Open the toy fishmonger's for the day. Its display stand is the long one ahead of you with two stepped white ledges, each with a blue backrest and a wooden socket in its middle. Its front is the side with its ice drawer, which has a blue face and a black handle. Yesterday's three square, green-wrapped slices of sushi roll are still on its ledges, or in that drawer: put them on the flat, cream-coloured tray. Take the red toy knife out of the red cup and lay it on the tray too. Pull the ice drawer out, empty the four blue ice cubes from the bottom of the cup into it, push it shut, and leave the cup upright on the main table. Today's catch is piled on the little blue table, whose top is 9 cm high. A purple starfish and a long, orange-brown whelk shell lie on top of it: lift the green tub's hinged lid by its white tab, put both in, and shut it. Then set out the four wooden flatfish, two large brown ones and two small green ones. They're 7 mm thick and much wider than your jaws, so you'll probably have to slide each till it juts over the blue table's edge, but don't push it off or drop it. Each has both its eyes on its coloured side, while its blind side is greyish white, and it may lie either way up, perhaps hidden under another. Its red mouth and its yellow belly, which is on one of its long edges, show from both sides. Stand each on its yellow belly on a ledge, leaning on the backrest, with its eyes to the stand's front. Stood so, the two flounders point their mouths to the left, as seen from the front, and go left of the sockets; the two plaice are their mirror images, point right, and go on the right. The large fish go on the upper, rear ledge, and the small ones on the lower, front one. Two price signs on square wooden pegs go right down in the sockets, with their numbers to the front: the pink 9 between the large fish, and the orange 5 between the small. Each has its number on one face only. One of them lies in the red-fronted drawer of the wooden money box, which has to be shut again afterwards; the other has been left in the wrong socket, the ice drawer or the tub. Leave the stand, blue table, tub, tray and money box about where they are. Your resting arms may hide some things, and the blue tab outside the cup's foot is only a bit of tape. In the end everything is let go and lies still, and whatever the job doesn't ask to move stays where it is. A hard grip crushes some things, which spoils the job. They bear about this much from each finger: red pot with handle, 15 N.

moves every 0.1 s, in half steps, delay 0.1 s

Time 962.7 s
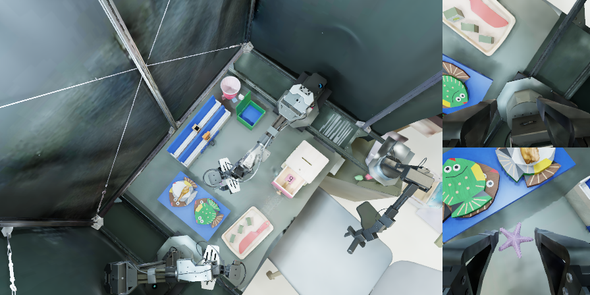C577 R495841287447583480534499406044 L487821205500600500514500599052

R519498556499510498500
R524502565500510497500
R528502575499510496500
R517502558499508496500
R519504556499508496500
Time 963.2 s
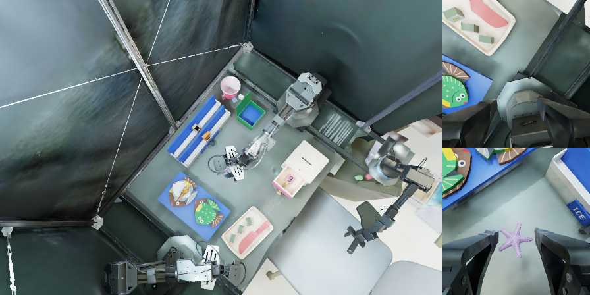C577 R501842301449584484527498404044 L487821205500600500514500599052

R527508563499510496500
R531510572499512496500
R521508555499508496500
R521510555501508494500
R525514564501508494500
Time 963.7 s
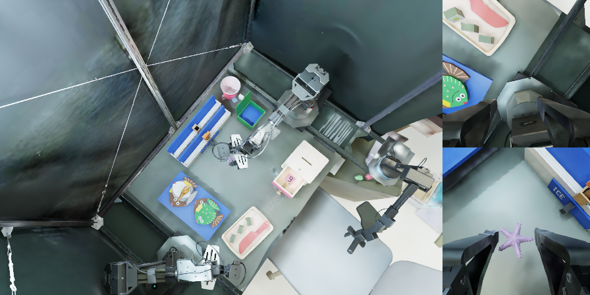C577 R506843314451586487521497402044 L487821205500600500514500599052

R529516576503510495500
R521510555502508496500
R522514557502508496500
R526516566502508493500
R529518576502510493500
